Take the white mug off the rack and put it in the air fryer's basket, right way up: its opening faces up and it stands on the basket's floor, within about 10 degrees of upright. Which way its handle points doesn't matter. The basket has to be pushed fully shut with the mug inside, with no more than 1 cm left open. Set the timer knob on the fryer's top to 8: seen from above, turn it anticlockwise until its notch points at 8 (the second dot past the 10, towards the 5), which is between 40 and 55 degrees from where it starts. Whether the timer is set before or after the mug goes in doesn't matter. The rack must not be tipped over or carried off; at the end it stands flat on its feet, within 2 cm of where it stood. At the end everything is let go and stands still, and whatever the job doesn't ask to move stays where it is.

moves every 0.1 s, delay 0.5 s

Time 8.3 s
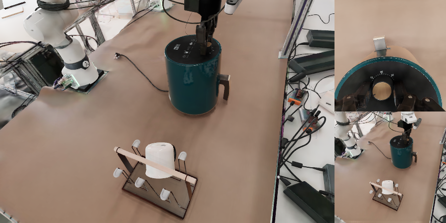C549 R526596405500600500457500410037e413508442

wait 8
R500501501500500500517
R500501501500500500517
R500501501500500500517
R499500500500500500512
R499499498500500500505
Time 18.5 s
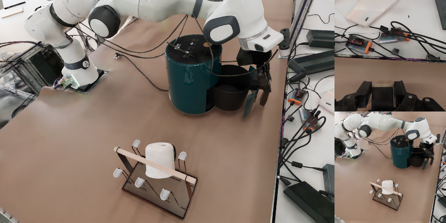C549 R585632387542590486465502406037e442564433

R499500496
R499499496
R498499496
R498499496
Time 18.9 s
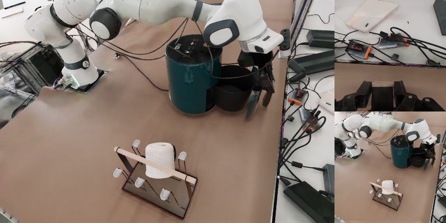C549 R588632385547587484465502407037e442566433

R498499496
R498499496
R499500497
R499500497
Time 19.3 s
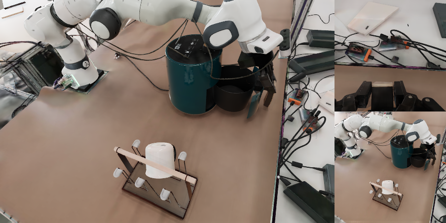C549 R589632385548586483465502407037e442566433

R499500497
R499500498
hold
hold
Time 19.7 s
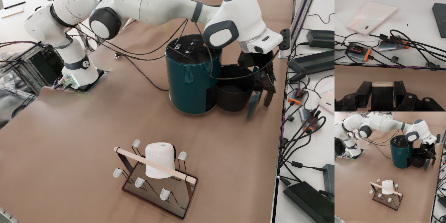C549 R589631385548586483464501407037e442565433

hold
R500500499500500501517
R500500500500500501517
R500500500500500500517e500502500
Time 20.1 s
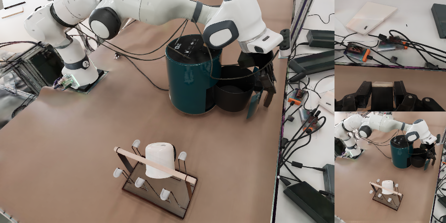C549 R589631384548586482464501407037e442565433

R501499502501500499512
R502497504501500499505
R501498503
R502499501
hold
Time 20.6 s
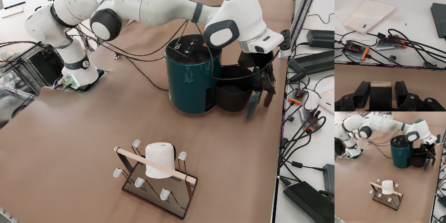C549 R588632383546587482465499406045e443567433

hold
hold
hold
hold
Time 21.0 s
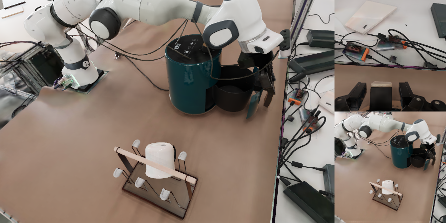C549 R588632384547586482465500406054e442565433

R492483502
R484466504499499501500
R472467497497495504500
R467482488496492506500
R477499486497493504500
R478498486496493504495
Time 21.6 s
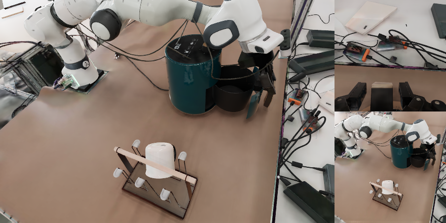C549 R589631384547586482465500406054e442564433

R474494487494491506495
R471495483495491506500
R471496481495491506500
R472497482495490506500
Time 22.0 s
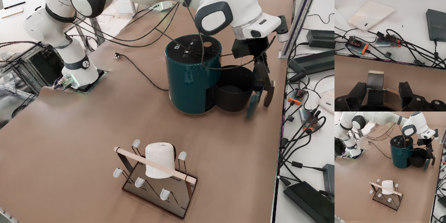C549 R579620381544588482472494404054e436543431

R473496485495491506500
R472495484495491506494
R470496483494490506494
R472497484495491506495
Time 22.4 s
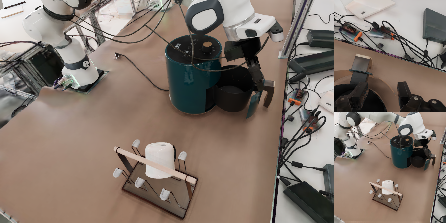C549 R568618374539590480485484402049e431535429

R471497483495491506500
R471498483495490506500
R471498483495491506500
R470498483495491505500
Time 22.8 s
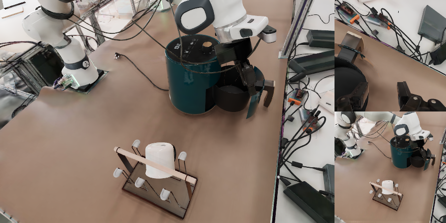C549 R557616367534591477502475403045e425529426

R470500484494491506500
R470501484495491505500
R470501483495491505500
R469502484495491506500
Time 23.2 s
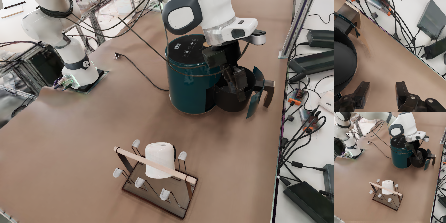C549 R545614360529592474518469407043e420523425

R468502484494491506500
R469502484494491506495
R468504484494491505495
R468505483495491505500
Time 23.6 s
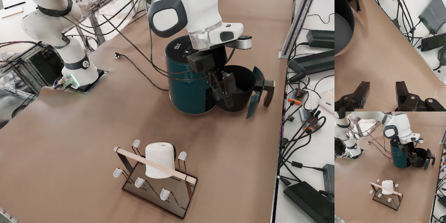C549 R534614353525592471531464412043e415518425

R481502490497495503500
R480502490497495503500
R475503489495492505500
R465506483494491506500
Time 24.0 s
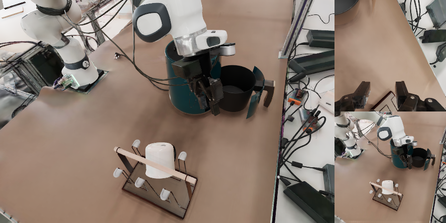C549 R520615346521592466549460422040e409513424

R479503488497495503500
R482504491497495503500
R477504490496492505500
R471505487495493505500
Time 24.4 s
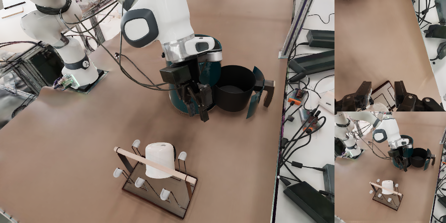C549 R510616341519591463559459431037e405511424

R479503490496495503500
R487506497497495503500
R490509501497495503500
R490510501497496502500
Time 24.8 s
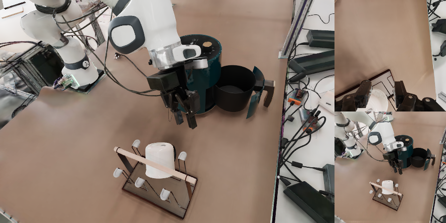C549 R500618336517590459569459440037e402509425

R492507500498497501500
R493505500498498501500
R494504500498498502500
R494505501498498502500
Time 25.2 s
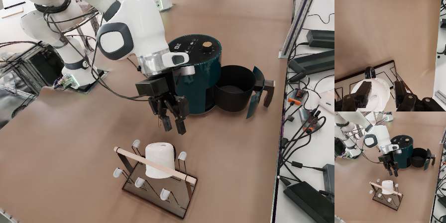C549 R493621333516588455576461449037e399507425

R494505500499498501500
R494504499499499501500
R496502499
hold
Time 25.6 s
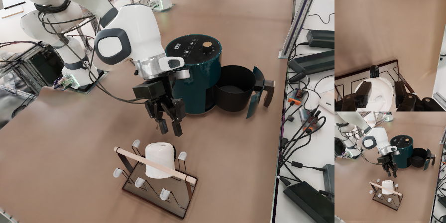C549 R490624333516587453580461454037e399507425

hold
R499500499
hold
hold
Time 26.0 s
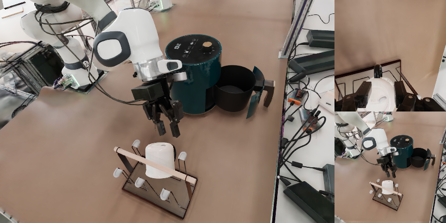C549 R488626333515587453582462457037e399507425

hold
hold
hold
hold
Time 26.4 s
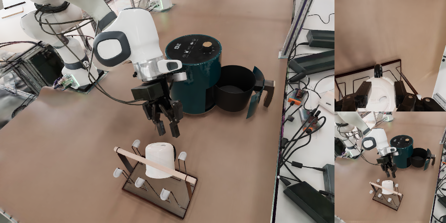C549 R488626333515587452582462457037e399507425

R501515499500501500500
R502530499501503499500
R504529499501503499500
R505524496500502499500
R503519495499503500500
R503522497
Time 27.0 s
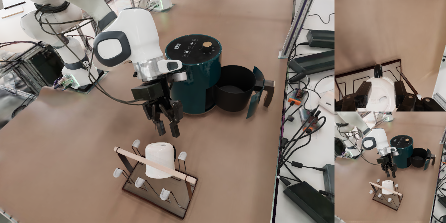C549 R488626333515587452582462456037e400508425

R504518493
R503511491
R502512492
R503511495
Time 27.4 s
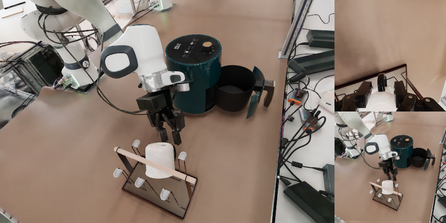C549 R489636333514587453580462453037e404512422

R502506496
R501504497
R501506497
R502508496
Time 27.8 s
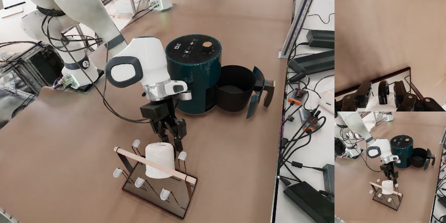C549 R489644331512587452579462452037e408517419

R502507495
R502505496
R501503498500500500462
R501501499500500500462
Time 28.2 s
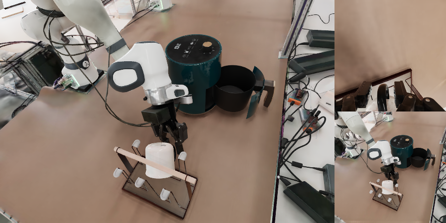C549 R490647329512587452579462452037e410519417

R501500500500500500464
R500500500500500500472
R500501500500500500480
R500501500500500500485
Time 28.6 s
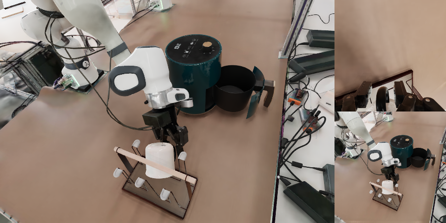C549 R490649328512587452579462452037e411521416

R500500500500500500485
R500500500500500500485
hold
hold
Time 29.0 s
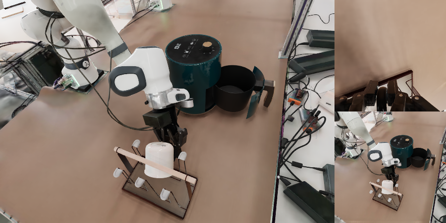C549 R490650328512587452579462452015e411521416

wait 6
R502490505508502501490
R505480510515504503490
R506469513519503503490
R508467515517503502490
R508470519516501500490
R508466518515500499490
R508459518514500498490
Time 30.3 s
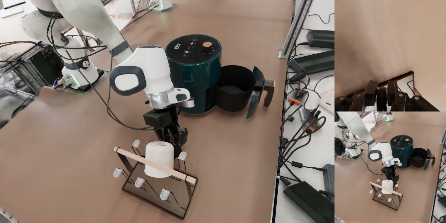C549 R491648329511590458578466447015e409521415

R506456517513499498490
R505453517511498498490
R502452517510498497490
R492466523509497497490
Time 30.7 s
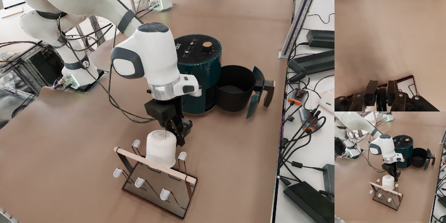C549 R494635335508598480576481438015e402518413

R482483528509495498490
R484497520505496499490
R485501518504496498490
R482504522504495498490
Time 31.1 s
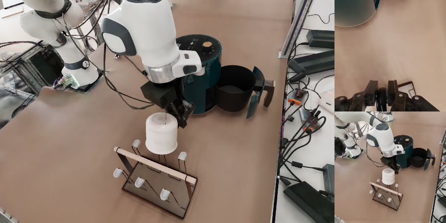C549 R496617342511599497576490436015e398514414

R473507528505495498490
R484502516502497498490
R485502517503496498490
R481506520504495498490
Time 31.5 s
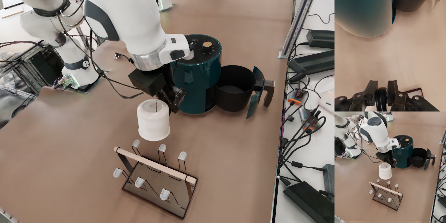C549 R490610350512599508579495439015e392508418

R471509525505495498490
R484503514502497498490
R486504512502497498490
R480508513503496498490
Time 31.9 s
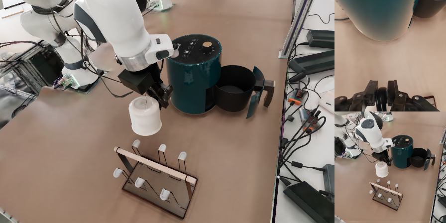C549 R482613358513598514583497444015e388504423

R469512516504496499490
R470511512503497498490
R473512510502497498490
R471515508502497498490
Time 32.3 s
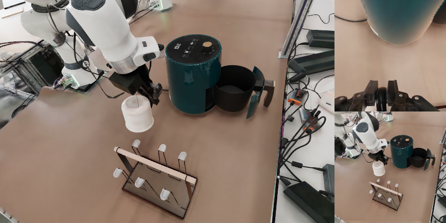C549 R474616365514597520586498449015e384500428

R470516505502497499490
R472515503502497499490
R472514501502498499490
R482509502
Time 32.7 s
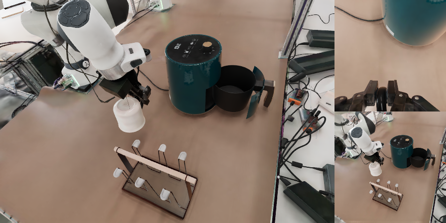C549 R462621370514596525588500453015e382498431

R486507502500499498490
R488506502500498499490
R485507501
R489505500501499499490
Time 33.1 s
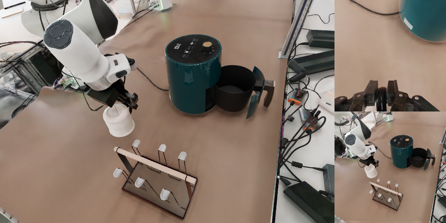C549 R449628372513595529590501457015e379498432

R492504500
R493504501
R494503500
R495503501500499499490
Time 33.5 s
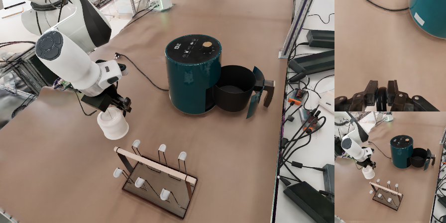C549 R443632373514594531591500458015e378497432

R495503501
R495503500
R497501500
hold
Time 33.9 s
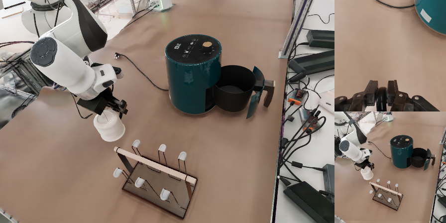C549 R439634372513594532591501459015e378497431

hold
hold
hold
hold
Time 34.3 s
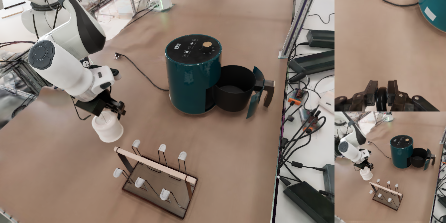C549 R436636373513594532592500460015e377498431

hold
hold
hold
hold
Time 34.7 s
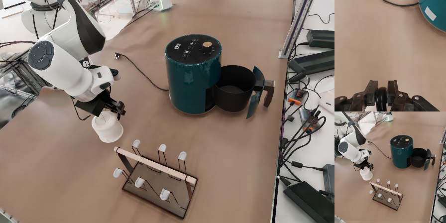C549 R436636373514594532592500460015e377498431

R501513500
R501523500
R501526500499500501490
R499519499
R500512499
R500512500
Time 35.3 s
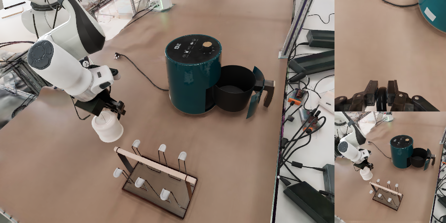C549 R436636373514594532592500460015e377498431

R500513499
R500510499499500501490
R501506499
R500506500
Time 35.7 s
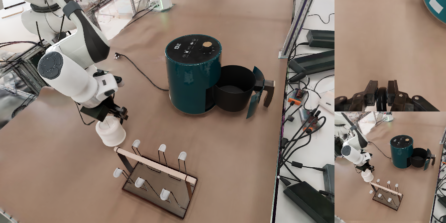C549 R436644373514594531592500460015e378500426

R500507499
R499509499
R501507499
R501503499
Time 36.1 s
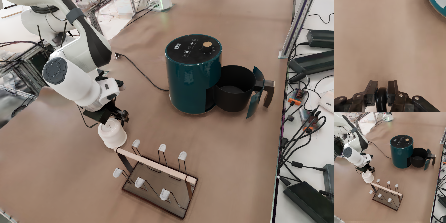C549 R437648373513594530592500460015e378501423

hold
hold
hold
hold
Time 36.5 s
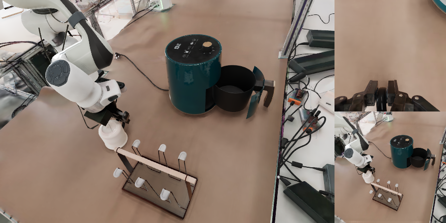C549 R436651373513594530592500460015e379502422

R500501500500500500517
R500500500500500500517
R500500500500500500517
R499500501500500500511
hold
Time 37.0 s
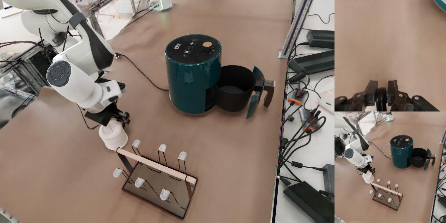C549 R437651373513595530592500460015e379502421

hold
hold
hold
hold
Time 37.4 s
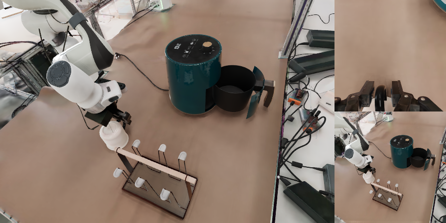C549 R437651373513595530592500460030e379503421

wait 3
R500501499493500503500
R500501498487500506500
R500501500483500508500
R499501500484500507500
R496502496484500507500
R497502497484500508500
R499500497483500508500
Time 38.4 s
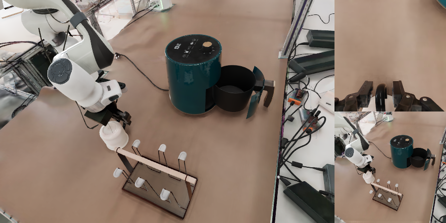C549 R436651372511596524592500460032e379502423

R498500497483501508500
R497501496483501507500
R498501496483500507500
R499500496483500507500
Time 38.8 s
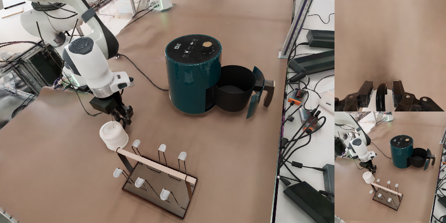C549 R436652372501600501592500461032e382499431

R498499496483501507500
R500499495483501507500
R500500495484500507500
R501501495484500507500
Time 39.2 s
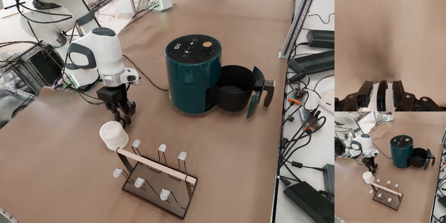C549 R436652371490597477592500460032e385498434

R501500495483500507500
R501500496483500507500
R502500497483500506500
R502501497491500503468
